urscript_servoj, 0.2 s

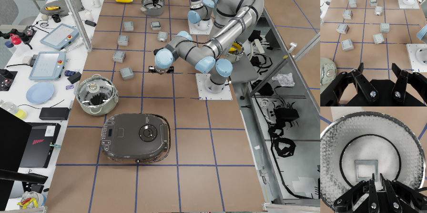R joints 45 -70 113 -135 -89 -75, 472 -654 38, 0 -1 -100, 49 -87 0, 22. L joints -47 -87 -105 -99 68 137, 426 452 256, 0 -50 -87, -100 -1 0, 88. Camera 469 1124 1033, -4 -48 -87, -100 0 5
servoj([0.7912, -1.2167, 1.9771, -2.3568, -1.5508, -1.3042]) # right
rq_move(191) # right
servoj([-0.8225, -1.5130, -1.8331, -1.7291, 1.1934, 2.3848]) # left
rq_move(0) # left

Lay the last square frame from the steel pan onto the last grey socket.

servoj([0.7913, -1.2073, 1.9809, -2.3695, -1.5510, -1.3041]) # right
rq_move(188) # right
